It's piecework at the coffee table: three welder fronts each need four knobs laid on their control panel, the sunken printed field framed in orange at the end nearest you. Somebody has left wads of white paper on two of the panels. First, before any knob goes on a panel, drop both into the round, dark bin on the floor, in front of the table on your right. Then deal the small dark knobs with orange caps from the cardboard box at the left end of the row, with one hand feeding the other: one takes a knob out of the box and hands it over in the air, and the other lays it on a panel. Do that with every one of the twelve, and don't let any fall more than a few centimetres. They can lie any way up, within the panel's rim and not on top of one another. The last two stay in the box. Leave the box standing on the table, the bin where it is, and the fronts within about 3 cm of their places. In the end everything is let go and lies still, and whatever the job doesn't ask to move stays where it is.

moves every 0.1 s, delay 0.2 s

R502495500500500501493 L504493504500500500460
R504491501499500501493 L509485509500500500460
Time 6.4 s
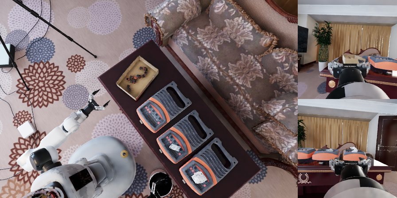C579 R539840186581499558558499419103e400853093 L433837328575496566565493425103e311848219

R507483501498501503495 L516471516501501501460e504507538
R509481501497502507500 L520464520502502503461e507508550
R511475502495503509500 L523464521506510513473
R512474503494503510500 L522469521508517523485
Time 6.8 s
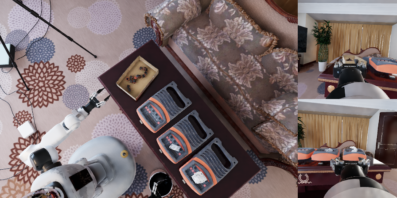C579 R541838186582508557557500418097e407854093 L439829333576499565565495424051e312848233

R514473505495503510500 L520473524511519529500
R517474505495504511500e600455453 L520479525512520531500
R517480506492503510500e605428446 L520486527511521532500e492409599
R517486505491503511500e595425464 L520489531511520532500e503393590
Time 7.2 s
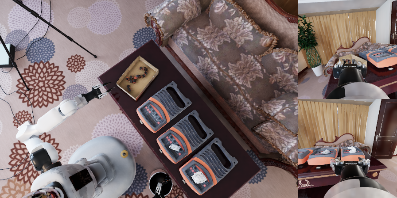C579 R547831186582526551552505415097e431850090 L448820340587525543537526411036e310832267

R520488504491503511500e580434485 L520496532511520532500
R521488504492503511500 L520499533510519532500
R522490503493503511500 L519501535511519533500
R523489504493503511500e550449511 L519502535511519533500
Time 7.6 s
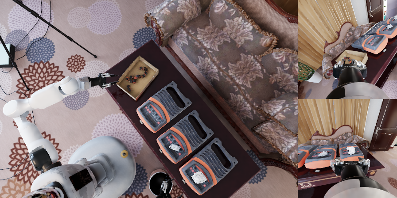C579 R552828188577546544547504412097e464826080 L457818350578558522491547412036e318791298

R525491503493504512500e546447513 L518503535510519532500
R526492502493505511500 L518502535511519532500
R525495503494504509500 L519500535510515527500
R524495504495503508500e524461514 L519499534509512522500
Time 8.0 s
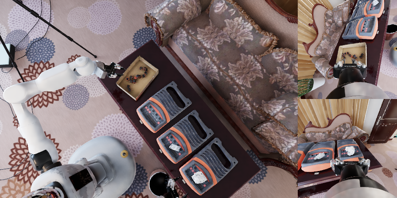C579 R560826190569563535543504410097e482809086 L464819360550586513443543430036e345753309

R520497501497502505500 L514499530505506513500
R516497499 L513498525503502506500
R507501499 L506498515
R502501500 L503499504
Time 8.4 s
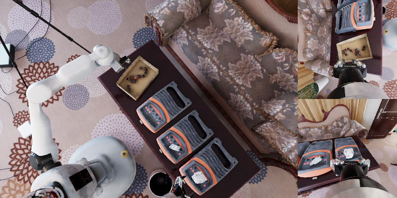C579 R567825191565570531540503409097e490798090 L471818371532594515427534441036e371742308

R501500500
hold
hold
hold
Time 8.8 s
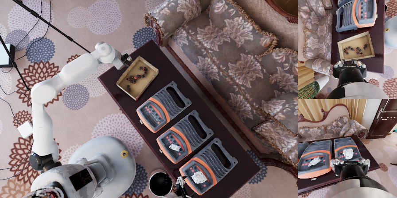C579 R568825191565570531540503409097e490798091 L471818372531594516427534441036e374743308

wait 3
R507506504
R514512509
R521521513
R526526514e511501515
R523527511e509498512
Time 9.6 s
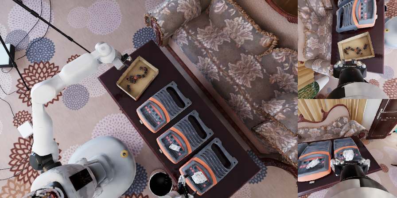C579 R573828195565569531541503409097e492798093 L471818372531594515427534441036e374743308

R520522507
R514515505
R510512503
R505507501500501500460e502494502
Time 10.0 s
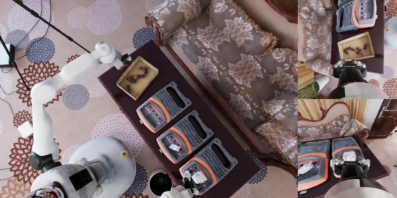C579 R581837198565570531541503409097e495799097 L471818372531594515427534441036e374743308

R501504500500501501460e501492500
R500500500500500500460
R501499499500500500460
R500500499500500500460
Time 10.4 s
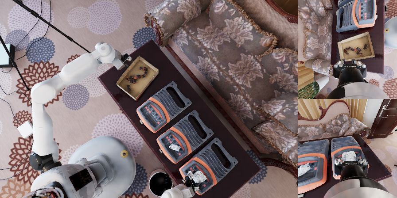C579 R582838199565570531540503408069e495798098 L471818372531594515427534441036e374743308

R500500500500500500460
R500500500500500500460
R497490498
R495480497
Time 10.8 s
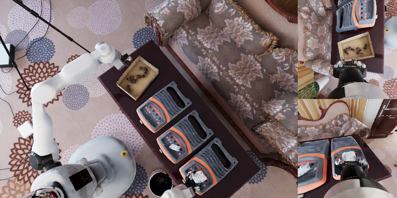C579 R582838199565570531540503408068e495797098 L471818372531594515427534441036e374743308

R489466492498496500490
R483459489495490501490
R481462472489482502490e462367475
R482480482490484502490e468386487
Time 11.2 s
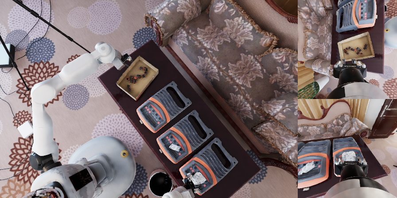C579 R578828197562572533545502411068e494787096 L471818372531594515427534441036e374743308

R475480467485476505490e445353498
R468480450480467507490e427340510
R463479429474460508490e415342519
R461480403469457508490e413365515
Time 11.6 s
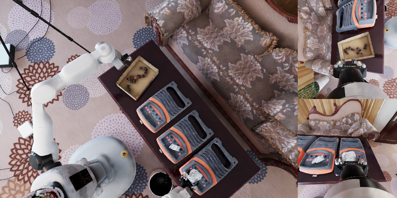C579 R569826207551576541567496425067e489761096 L471818372531594515427534441036e374743308

R457481385466455509490e416390514
R450489381463453511490e426412518
R443496385461451512490e440431522
R440507392460450513490e457450523
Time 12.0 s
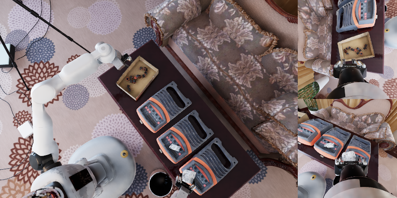C579 R560824199531585543591485463067e477734102 L471818372531594515427534441036e374743308

R441515403461450512490e475468521
R449523423466456511490e491484516
R465527456477467507490
R472535480489481504490
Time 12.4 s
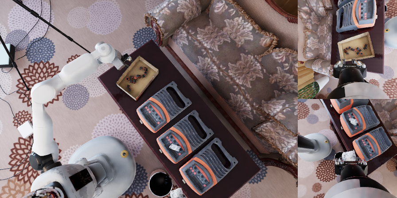C579 R541828168503599510596495529067e468721108 L471818372531594515427534441036e374743308

R474539485495491503490
R479533487499497502490e507518478
R484525492e507521475
R491512500
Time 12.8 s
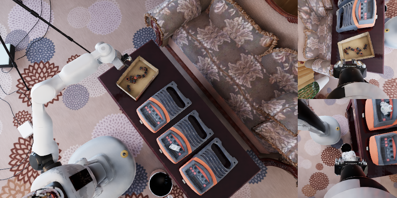C579 R532842160498600499589502545067e469722108 L471818372531594515427534441036e374743308

R497503503
R500499503
R500499502
R500500502
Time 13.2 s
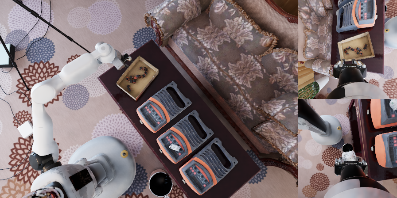C579 R529845160498600500589502545067e470726103 L471818372531594515427534441036e374743308

R500500502
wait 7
R500500500500500500536
R500500500500500500536
R500500500500500500532
R500500500500500500515
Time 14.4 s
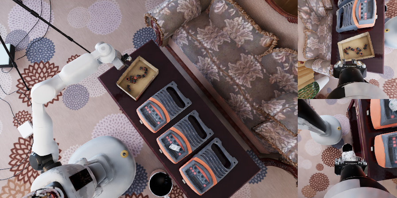C579 R529845160498600500589502546088e470726103 L471818372531594515427534441036e374743308

hold
hold
hold
hold
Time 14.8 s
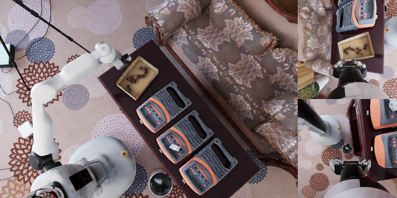C579 R529845160498600500589502546102e470726103 L471818372531594515427534441036e374743308

hold
hold
R503494507500500500460
R506489514500499500460
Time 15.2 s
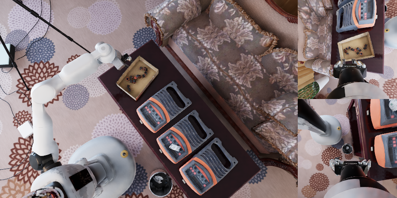C579 R529845160498600500589502546102e470725104 L471818372531594515427534441036e374743308

R514478526500495499465
R518471535501491499484e511497520
R521467544502487498495e513497524
R521469548503485497500
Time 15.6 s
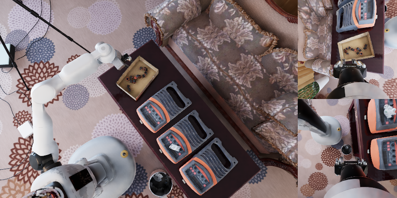C579 R533838170498600500586502552060e473724109 L471818372531594515427534441036e374743308

R518474550502485497500
R515479550502485498500
R512484552502485498500
R511487553502486498500
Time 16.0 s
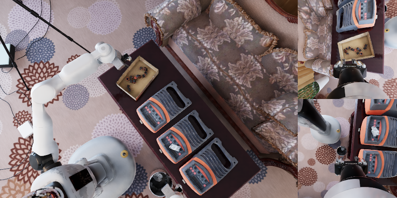C579 R539827190500600504572497570060e477723121 L471818372531594515427534441036e374743308

R507492557502485498500
R506496559503484498500
R505499562503483498500
R505500564503483498500
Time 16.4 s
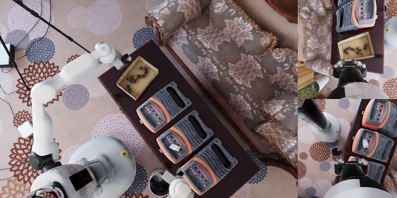C579 R542823212502600507554493584060e482724136 L471818372531594515427534441036e374743308

R504500558502487498500
R504500551502492498500
R504499536501496499500
R503499525
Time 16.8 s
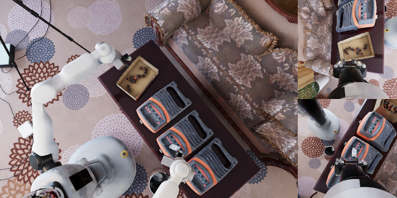C579 R543823235503599511537489592060e486727151 L471818372531594515427534441036e374743308

R503499512
R501500505
hold
hold
